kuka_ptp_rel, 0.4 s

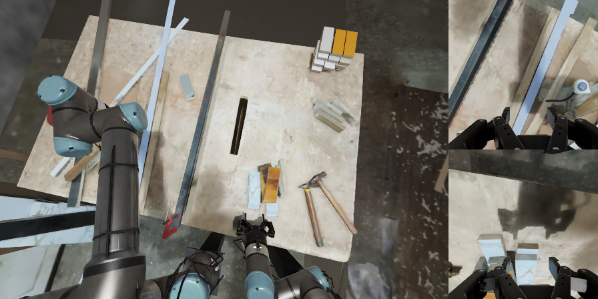R joints 119 -95 162 -188 -104 21, 259 19 74, 56 5 -83, -9 100 -1, 68. L joints 112 -72 86 -105 -90 -3, 522 567 231, 3 1 -100, -42 91 0, 66. Camera 330 97 935, 22 10 -97, 14 -99 -7

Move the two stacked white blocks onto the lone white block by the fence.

R: PTP_REL {A1 0.03, A2 0.15, A3 0.02, A4 -0.11, A5 -0.01, A6 0.03}
R: GRIP(68.7)
L: PTP_REL {A1 -0.01, A2 0.02, A3 0.04, A4 -0.05, A5 0.00, A6 -0.01}
L: GRIP(65.6)
